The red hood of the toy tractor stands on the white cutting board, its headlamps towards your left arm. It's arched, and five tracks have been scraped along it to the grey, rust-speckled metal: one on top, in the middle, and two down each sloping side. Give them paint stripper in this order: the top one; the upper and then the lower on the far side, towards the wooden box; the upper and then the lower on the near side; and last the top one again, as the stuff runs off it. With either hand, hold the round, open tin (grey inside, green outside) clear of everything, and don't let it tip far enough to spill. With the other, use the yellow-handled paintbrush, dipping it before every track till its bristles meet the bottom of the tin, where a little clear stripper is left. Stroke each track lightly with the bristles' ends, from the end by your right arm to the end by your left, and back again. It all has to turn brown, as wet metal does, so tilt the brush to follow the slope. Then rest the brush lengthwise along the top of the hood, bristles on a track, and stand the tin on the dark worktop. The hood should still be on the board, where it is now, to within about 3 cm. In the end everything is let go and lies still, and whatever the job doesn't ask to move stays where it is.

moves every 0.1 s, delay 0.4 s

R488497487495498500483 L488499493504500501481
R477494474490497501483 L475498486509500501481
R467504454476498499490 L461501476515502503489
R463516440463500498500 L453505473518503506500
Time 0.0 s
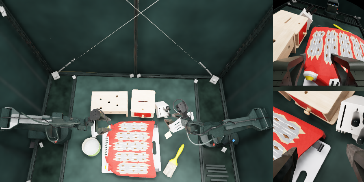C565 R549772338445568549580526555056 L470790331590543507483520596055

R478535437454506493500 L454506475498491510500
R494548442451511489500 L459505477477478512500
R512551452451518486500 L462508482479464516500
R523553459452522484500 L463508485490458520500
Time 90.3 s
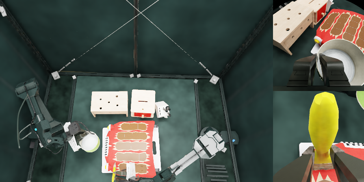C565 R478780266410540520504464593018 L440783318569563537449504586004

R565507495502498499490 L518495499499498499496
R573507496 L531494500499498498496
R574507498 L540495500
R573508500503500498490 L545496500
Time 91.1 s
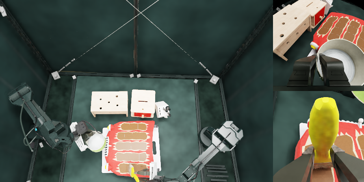C565 R509781265407532517503462592018 L453783319568563538447505585004

R522465492496500498490 L546493499
R501455507492501496490 L545493500
R491454523490502494490 L545492501
R483459537489502492490 L541495499
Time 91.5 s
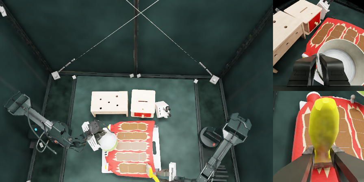C565 R529781265407533517503462592018 L466783319568563538447506585004

R481463541489502491490 L537499498500501499496
R481466541488501491490 L527502496500501500496
R481468539487501491490 L521502496501501501496
R479470539487501491490 L512498497
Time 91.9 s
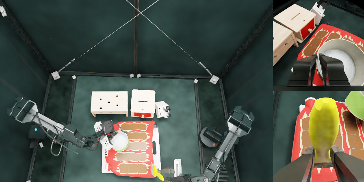C565 R530766269409539514502469595018 L481783320568563538448505585004

R478470539487501491490 L506495498
R478471540488501492490 L502493499
R476473540489501492490 L501493498
R468478535491501493490 L500493499
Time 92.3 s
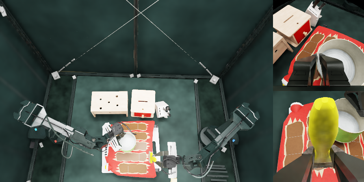C565 R523752287415552509501484599018 L491787319566564538449502586004

R461483532493501494490 L501492499
R454496519495500496490 L501493499
R450507508497499496490 L500494500
R457516499499499496490 L500495499
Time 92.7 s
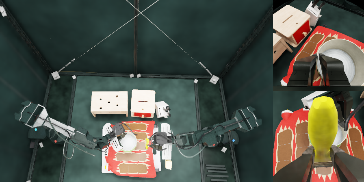C565 R515740302419559504502496600018 L491787319566564538449502586004

R465516496500499497490 L500497500
R479512496
R489508497
R495505496
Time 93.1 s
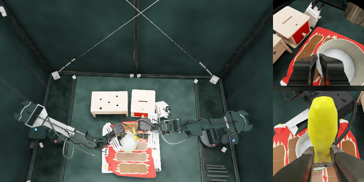C565 R500739309422562503503499600018 L491785319567564538449503586004

R495504496
R495504496
R496504497
R497503497
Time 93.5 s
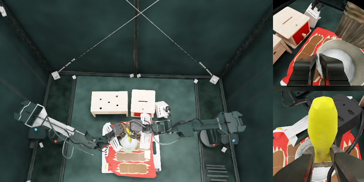C565 R496741309423564504503499600018 L491785319568563538449503586004

R498502498
hold
hold
hold
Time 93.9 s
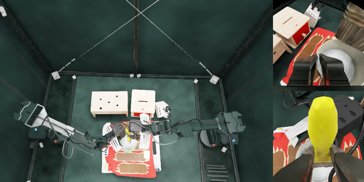C565 R495741308423564503503499600018 L491785319568563538449503586004

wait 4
R500508499500499503490
R500516499500499507490
R503530497500499507490
R506539496500499505490
R505541496
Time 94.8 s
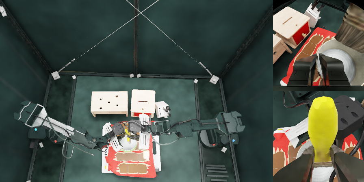C565 R495742308423563503502499600018 L491785319568563538449504586004

R504540497
R503531500500501499490
R502524502
R502515501
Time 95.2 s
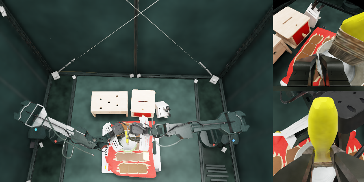C565 R494754308418558502501499600018 L491785319568563538449504586004

R503509500
R503506500
R503506500
R503505500
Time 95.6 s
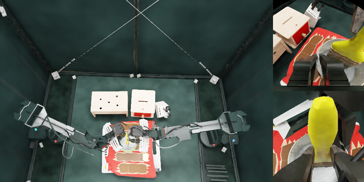C565 R494762308418557503502499600018 L491785319568564537449504586004

R503505500
R503505499
R502506500
R501505499
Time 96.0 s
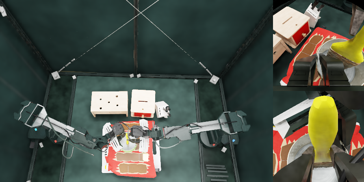C565 R494762308418557503502499600018 L491785319567564537449504586004

R501504499
R501504499
R500505499
R500503499
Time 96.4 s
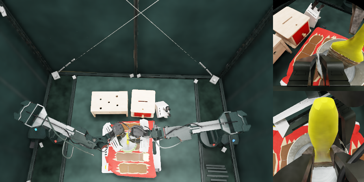C565 R495762308418557503502499600018 L491785319567564537449504586004

R500503500
R500503499
R498474499499500504490 L500498500
R495443499498500509490 L500498500499500499496
R496425501499500509490 L500498500
R498418502499500508490 L500498500
R504428501499500505490
R508438499499501503490
R526461500499504500490 L488501497500501500496
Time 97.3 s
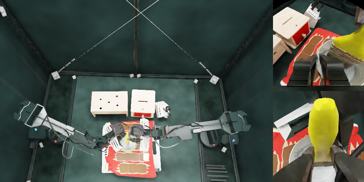C565 R495756308417556503503499600018 L491784319568563537449504586004

R543480500499506498490 L477500493
R546505498498507498490 L457504494
R541526498498509497490 L444507494501502502496
R525546497499509496490 L437508497501502503496
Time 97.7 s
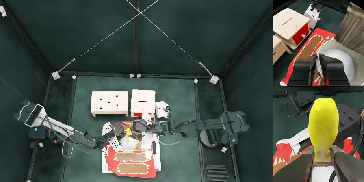C565 R498736308417556504504499600018 L491783319569562537449505586004

R515552496500509496490 L435510499502501503496
R508555497501506496490 L435511499501501503496
R506556498501504496490 L435512499502501504496
R504546501501503497490 L441510500502500503496
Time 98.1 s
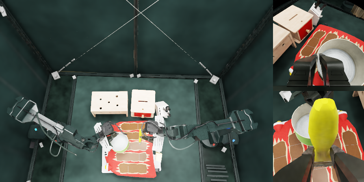C565 R512745307422562511515502599018 L475782318570562536450506586004

R502537502501502498490 L445510502503500503496
R500519501 L457509503503500503496
R498505500 L467509503503500503496
R497497499 L481508503503499503496
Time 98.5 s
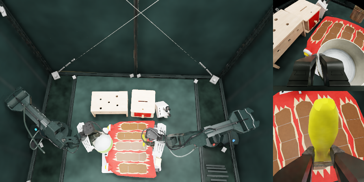C565 R515765306428567517522499597018 L456782317570562536450507586004

R496495499 L491508502504500503496
R496496499 L497508501504500502496
R497496499 L498508500504501502496
R497495499 L498507500504501502496
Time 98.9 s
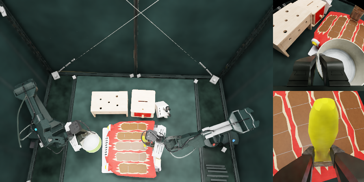C565 R516773307430569519524498597018 L442782318570562536449508586004

R498496500 L499507499504501502496
R498497500 L499506499503501502496
R498497499 L500504499
R499497500 L500502500
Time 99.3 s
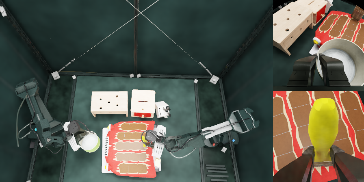C565 R516773307429568518523498597018 L440782318570562536449508586004

R498497500
R499497500
hold
hold
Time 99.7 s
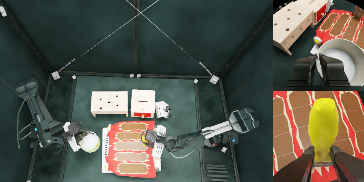C565 R516772307429568518523498597018 L440783318569562537449505586004

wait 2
R500502500
R500503500
R500506501
R501508501
R501510500
R502512501
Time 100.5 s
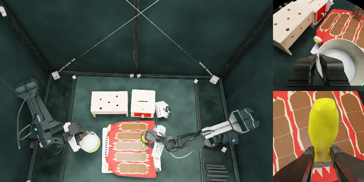C565 R515772307429568518523499597018 L440784318569562537449505586004

R502513501
R503513501
R503514501
R503514501
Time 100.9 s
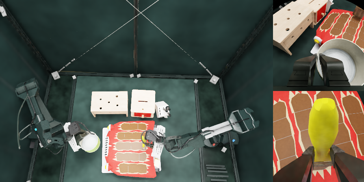C565 R515772306428567518524499597018 L440784318569562537449505586004

R500500500500500500490
R500500500
hold
hold
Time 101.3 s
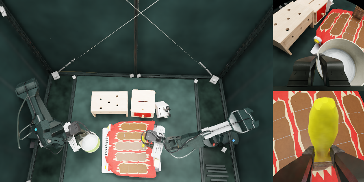C565 R515773306427566518524500597018 L440784318569562537449505586004

hold
R493502503
R485502507500501500490
R472502510
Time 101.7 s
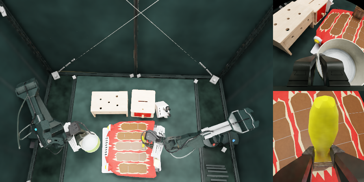C565 R515773306428567518524500597018 L440784318569562537449505586004

R464502511
R460501510
R459500508
R459498506
R458496504
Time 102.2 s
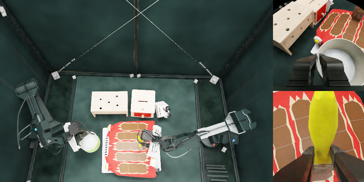C565 R507774308428567518524500597018 L440784318569562537449505586004

R457495504
R457495506
R462493506
R468493507
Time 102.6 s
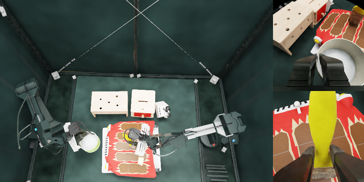C565 R492774308428567518524499597018 L440784318569562537449505586004

R483493498501499509490
R496492491503498517490
R503493491505498521490
R506493491506498522490
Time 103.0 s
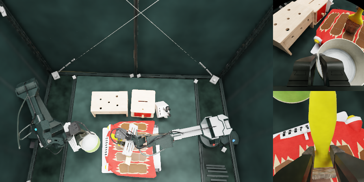C565 R478774309428567518524499597018 L440784318569562537449505586004

R505493495507498520490
R505494499507498517490
R515497498506498510490
R526500498505499504490
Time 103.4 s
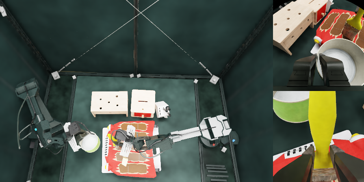C565 R476773307416549521526502597018 L440784318569562537449505586004

R543502497503499500490
R556505497502500498490
R563506499501500497490
R564507500501500496490
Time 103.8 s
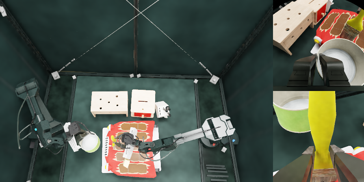C565 R479774306409536523524500597018 L440784318569562537449505586004

R564508503500500495490
R564510503500501495490
R564511503500501495490
R564511502501500495490
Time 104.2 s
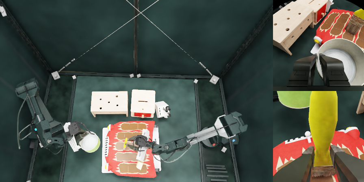C565 R495774305410536522524499597018 L440784318569562537449505586004

R561511503501500495490
R557512503501501495490
R529499506499502494490
R503486509498502493490
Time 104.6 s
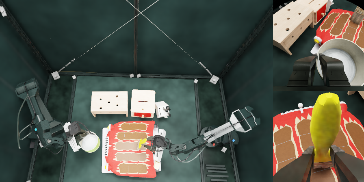C565 R519774304411540522523499597018 L440784318569562537449505586004

R486483510497502490490
R482485510496502487490
R479490507495500484490
R478493506495500482490
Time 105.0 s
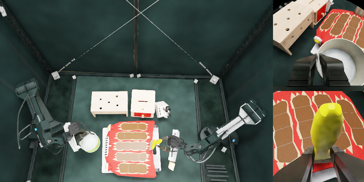C565 R531773304414546521522498597018 L440784318569562537449505586004

R474494507494500478490 L494504498501498500496
R470496507493500475490 L488508496500497500496
R468499506492500473490 L481519494501488500496
R466504505493500472490 L477528494501480500496
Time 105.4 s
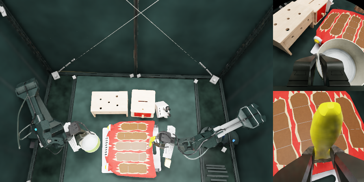C565 R524768307423561518521497598018 L440784318569562537449505586004

R468509503493499472490 L477531493502473501496
R470512503493499473490 L478531492501469501496
R473513504494499475490 L480533493500467501496
R476514503495499476490 L481533494499465500496
